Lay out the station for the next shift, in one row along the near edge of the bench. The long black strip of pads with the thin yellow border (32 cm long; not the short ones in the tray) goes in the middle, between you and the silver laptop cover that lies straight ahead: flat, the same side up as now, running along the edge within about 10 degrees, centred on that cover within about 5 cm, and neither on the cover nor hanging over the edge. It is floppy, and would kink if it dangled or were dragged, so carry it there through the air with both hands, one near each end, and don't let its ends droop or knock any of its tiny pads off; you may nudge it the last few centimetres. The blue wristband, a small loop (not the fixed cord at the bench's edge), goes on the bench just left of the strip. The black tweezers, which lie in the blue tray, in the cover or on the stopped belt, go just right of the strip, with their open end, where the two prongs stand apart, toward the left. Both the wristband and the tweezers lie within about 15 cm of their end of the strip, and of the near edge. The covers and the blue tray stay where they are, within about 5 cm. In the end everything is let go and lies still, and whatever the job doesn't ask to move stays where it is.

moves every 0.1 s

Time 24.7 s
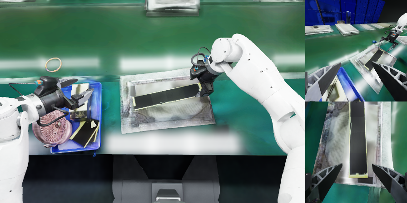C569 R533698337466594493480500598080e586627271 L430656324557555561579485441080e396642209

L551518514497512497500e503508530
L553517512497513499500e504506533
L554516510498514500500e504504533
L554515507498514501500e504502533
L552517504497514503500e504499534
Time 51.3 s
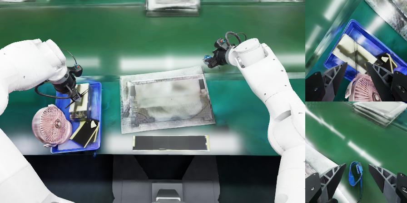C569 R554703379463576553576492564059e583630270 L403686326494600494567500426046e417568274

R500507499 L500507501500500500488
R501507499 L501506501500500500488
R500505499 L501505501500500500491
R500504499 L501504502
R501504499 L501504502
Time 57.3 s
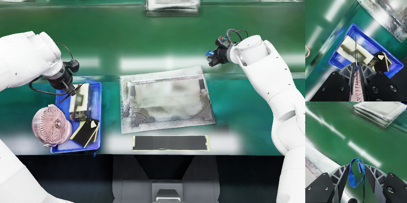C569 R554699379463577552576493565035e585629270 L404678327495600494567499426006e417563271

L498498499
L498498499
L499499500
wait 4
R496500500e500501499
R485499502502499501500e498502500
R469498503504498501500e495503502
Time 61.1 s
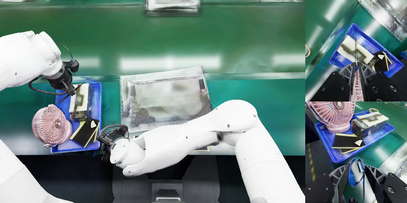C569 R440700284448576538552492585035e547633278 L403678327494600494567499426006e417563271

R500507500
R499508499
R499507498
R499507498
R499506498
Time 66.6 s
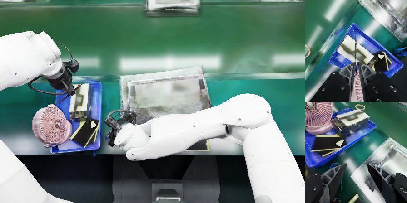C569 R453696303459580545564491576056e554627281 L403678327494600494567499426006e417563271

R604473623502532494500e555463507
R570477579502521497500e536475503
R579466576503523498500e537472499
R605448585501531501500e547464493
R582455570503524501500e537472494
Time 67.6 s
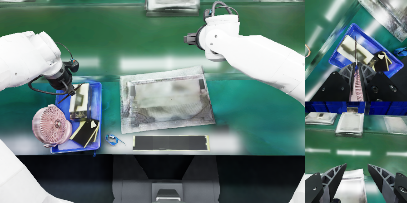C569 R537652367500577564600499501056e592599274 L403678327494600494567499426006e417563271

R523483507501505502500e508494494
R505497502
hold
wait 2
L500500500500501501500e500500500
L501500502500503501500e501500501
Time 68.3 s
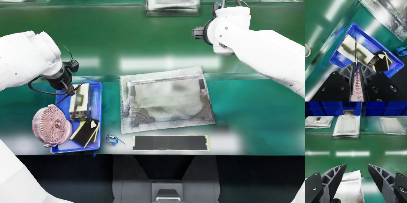C569 R540649369501577564600500498056e594597272 L403678327493600494566500425006e417563271

L504501506501506502500e503501502
L506503509502510503500e505501504
L508503512502513503500e506502505
L511504514502516504500e507503506
L514505518502519505500e508504507
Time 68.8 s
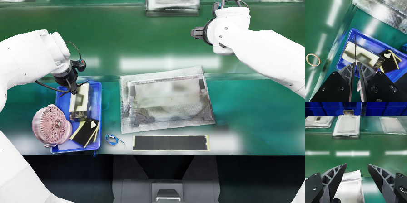C569 R540649368501577564600500498056e594598272 L406679333486599499548506413006e420564273

L519505520502521505500e510504508
L524506522503524504500e511504508
L529506525504526504500e512505508
L535507524503528504500e513506509
L543508523503531504500e514507509
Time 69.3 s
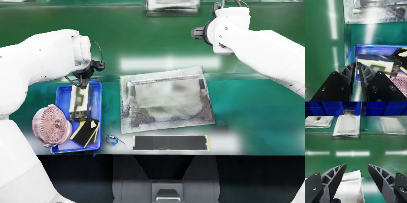C569 R540649368501577564600500498056e594598272 L419682346480597514502514401006e426567278

L549509522503533503500e515508509
L557511520502534502500e516509510
L563511517502535502500e517510510
L570512513503537501500e517510509
L576512506502537500500e517510509
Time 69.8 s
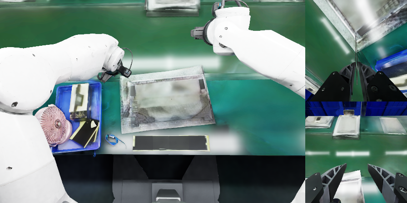C569 R540649368501577564600500498056e594598272 L450686355490595530441518421006e434571282

L580513497501538500500e518512509
L584513491500539500500e519512508
L584513482500539499500e520513508
L585512476500539498500e520513507
L582512467499539499500e519514506
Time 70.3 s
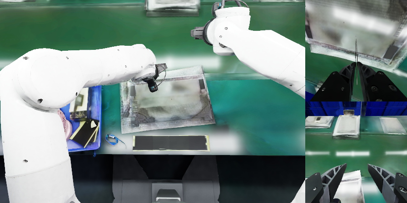C569 R540649368501577564600500498056e594598272 L491692349512595530404518480006e444577286

L581511461499539499500e520515505
L577509455499538499500e520514504
L572507451499537499500e519514504
L567505448499536499500e519514503
L561504446500534499500e519514502
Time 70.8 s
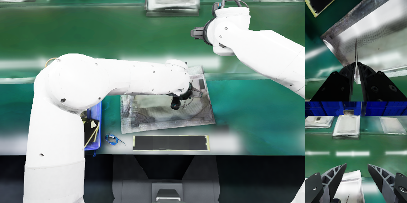C569 R540649368501577564600500498056e594598272 L527696326528595516413518545006e454584288

L555502446501533499500e518514501
L550501446501532499500e517514500
L544499449501530499500e517513500
L539497451502528500500e516512499
L535496455503526500500e515512499
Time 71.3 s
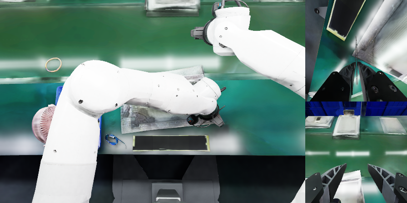C569 R540649368501577564600500498056e594598272 L549695302532595504450514585006e462590288

L532495458503524499500e515511498
L528494462503522499500e513510498
L525494466504520499500e512510498
L522493470504517499500e511509498
L519493473504515499500e510508498
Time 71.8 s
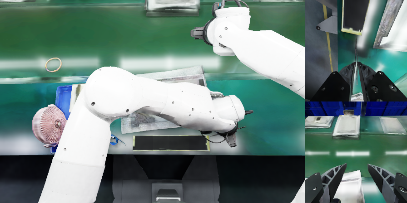C569 R540649368501577564600500498056e594598272 L561693286533594500483506598006e469595287

L517493477504513499500e509507498
L515494480503511499500e508506498
L513494484502509499500e507505498
L510495488502507499500e505504498
L507496492502505499500e504503499
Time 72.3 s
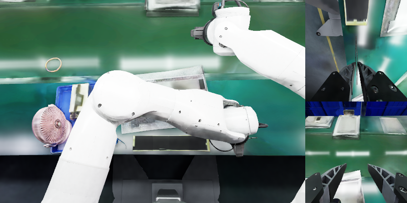C569 R540649368501577564600500498056e594598272 L567690279534594500500500600006e472597286

L504497494501503500500e502502499
L502498495e501501500
L502499498
hold
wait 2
L500506499
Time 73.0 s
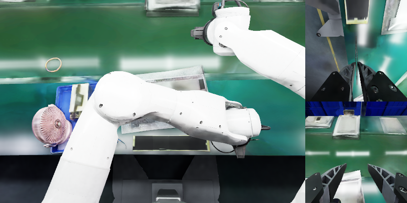C569 R540649368501577564600500498056e594598272 L568690278534594500502499600006e473598286

L500512500
L499516500
L499513500
L499513499e505501498
L500514500e505502498
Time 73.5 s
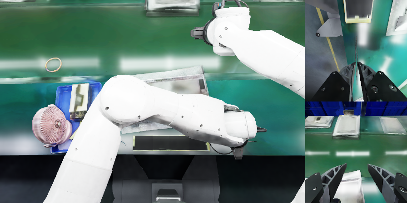C569 R540649368501577564600500498056e594598272 L568696277535594500502500600006e475601285

L499515502
L499514501
L499509500
L499508500
L500509501
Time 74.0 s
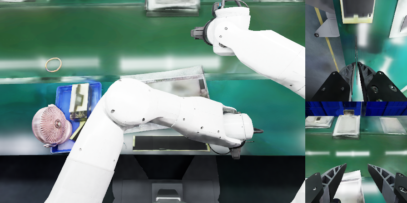C569 R540649368501577564600500498056e594598272 L568701278534594500502500600006e476603284

L499510500
L499509500
L499508500
L499507500
L500507500
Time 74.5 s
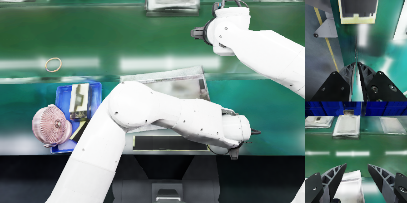C569 R540649368501577564600500498056e594598272 L568705278534594500502500600006e477606284

L500505500e497509500
L500504500e497509500
L501504500
L500505502
L500505501
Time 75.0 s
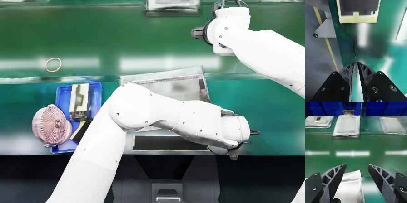C569 R540649368501577564600500498056e594598272 L568707278534594500502500600006e476608283

L500505500
L500504500
L500504500
L500505500
L500506500e498508499
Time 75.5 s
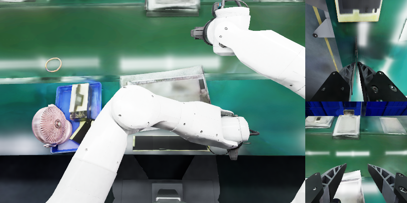C569 R540649368501577564600500498056e594598272 L569709278534594500502499600006e477610283

L499506500e498509499
L499506500
L499504501
L499502501
L499502501
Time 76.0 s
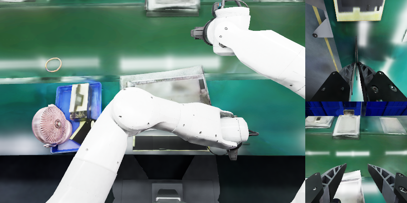C569 R540649368501577564600500498056e594598272 L569710277534594500502500600006e477612283

L499502501
L499502501
L499501501
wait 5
L499501500500500500522
L498501500500500500522
L500499500500500500514
L502498499
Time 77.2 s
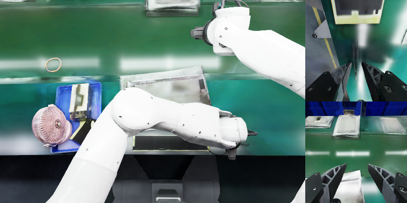C569 R540649368501577564600500498056e594598272 L568711278534594500502499600026e477612283

L503492498
L502486499
L501484500
L500485501
L501485500
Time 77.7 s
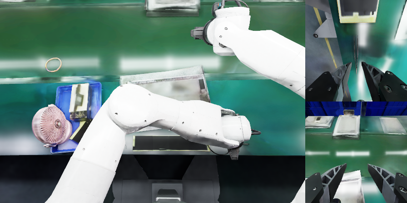C569 R540649368501577564600500498056e594598272 L569705278534594500502499600026e476609284

L501484500
L501484500
L500485500
L500485500
L501484500
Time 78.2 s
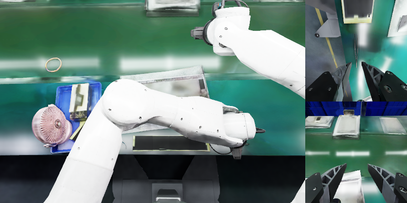C569 R540649368501577564600500498056e594598272 L569698278534594500502500600026e474605285

L501484500
L501485500e501482501
L500491500e502485501
L499497501
hold
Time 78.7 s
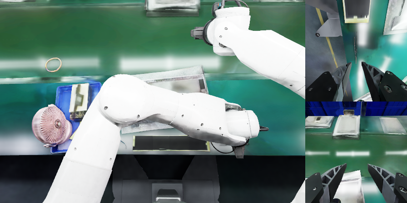C569 R540649368501577564600500498056e594598272 L569694278534594500501499600026e474600285

hold
hold
hold
hold
hold
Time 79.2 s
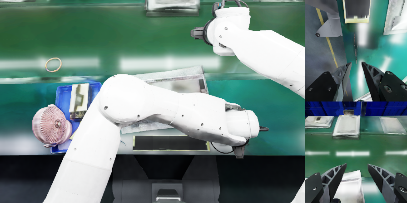C569 R540649368501577564600500498056e594598272 L569694278534594500502499600026e474600285

hold
hold
hold
hold
hold
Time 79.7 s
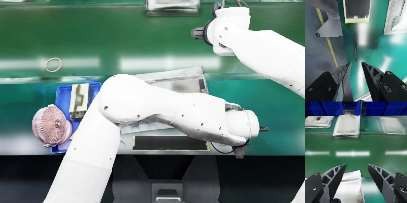C569 R540649368501577564600500498056e594598272 L569694278534594500502499600026e474600285

done
